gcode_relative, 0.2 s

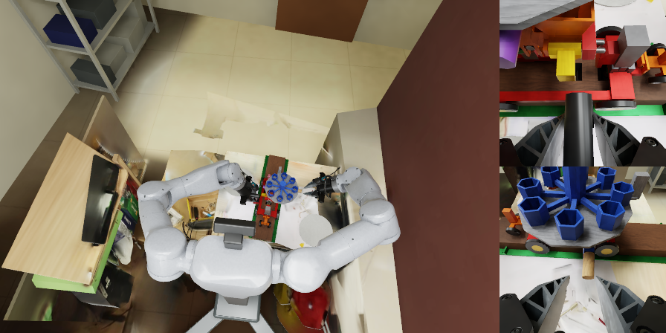R 412 -271 131, 5 70 -71, 100 -7 1, 26. L 376 -37 60, -4 -50 -87, -100 9 0, 28. Camera -155 -47 1355, 48 3 -88, 10 -99 2

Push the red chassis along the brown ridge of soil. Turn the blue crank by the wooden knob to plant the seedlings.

T1 G91 G1 X-0.5 Y-4.6 Z6.2 A0.0 B0.0 C0.0 S26.8
T2 G91 G1 X0.0 Y0.0 Z0.0 A0.0 B0.0 C0.0 S17.2
